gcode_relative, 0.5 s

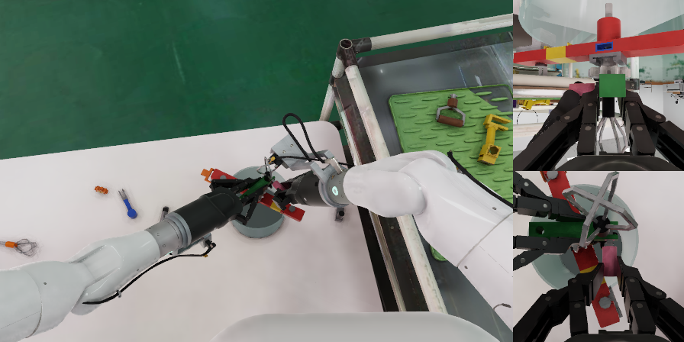R 563 -56 181, 31 35 -88, 68 -73 -5, 14. L 573 -6 178, 58 -64 -50, 74 68 -1, 18. Camera 235 -3 1037, 40 1 -92, 2 -100 0

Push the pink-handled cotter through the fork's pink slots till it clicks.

T1 G91 G1 X0.8 Y0.0 Z-1.3 A0.0 B0.0 C0.0 S0.0
T2 G91 G1 X-0.4 Y-1.4 Z0.9 A0.0 B0.0 C0.0 S0.0
